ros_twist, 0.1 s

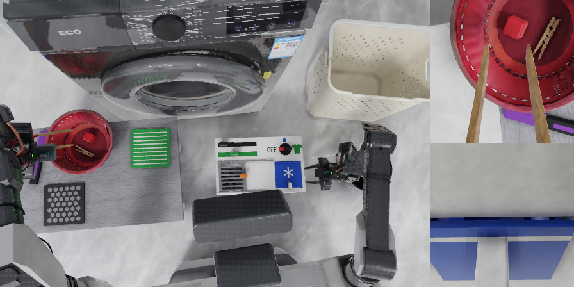R 242 -340 146, 8 58 -81, 99 -11 1, 39. L 378 435 658, 36 27 -89, -93 16 -32, 40. Camera 196 25 1400, 17 -2 -99, -14 -99 0

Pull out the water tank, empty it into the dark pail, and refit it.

right_twist: {linear: {x: 0.006, y: 0.066, z: -0.017}, angular: {x: 0.00, y: 0.00, z: 0.00}}
right_gripper: {position: 0.040}
left_twist: {linear: {x: -0.088, y: 0.155, z: -0.100}, angular: {x: -1.06, y: -0.74, z: 1.31}}
left_gripper: {position: 0.036}
